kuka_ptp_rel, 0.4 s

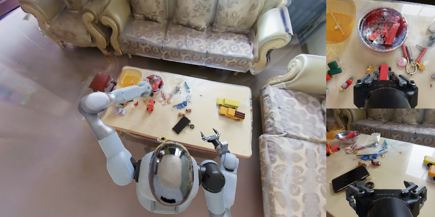R joints -113 76 71 137 20 -31 -38, 303 -313 145, 79 25 -56, 30 -95 -1, 103. L joints -61 -62 113 -91 -163 26 -36, 584 177 154, 30 -1 -95, -4 -100 0, 26. Camera 44 23 1186, 38 2 -92, 5 -100 0

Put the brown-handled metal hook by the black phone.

L: PTP_REL {A1 11.95, A2 -0.81, A3 -18.21, A4 7.59, A5 -2.56, A6 -0.54, A7 -17.30}
L: GRIP(25.9)
